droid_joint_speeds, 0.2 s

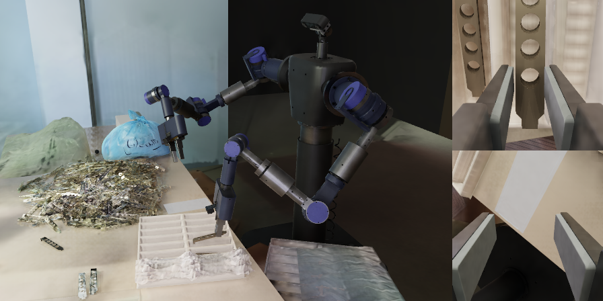R joints 150 -68 -110 -70 68 105 15, 544 -121 175, -5 55 -83, 43 -74 -52, 38. L joints 53 78 -71 -95 -22 116 -28, 527 354 70, 16 -3 -99, -18 -98 0, 19. Camera 979 1676 879, -32 -88 -34, -94 34 0

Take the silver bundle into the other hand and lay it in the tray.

[0.00, 0.00, 0.00, 0.00, 0.00, 0.00, 0.00, 0.59, 0.10, -0.01, 0.01, 0.04, 0.04, -0.15, 0.02, 1.00]
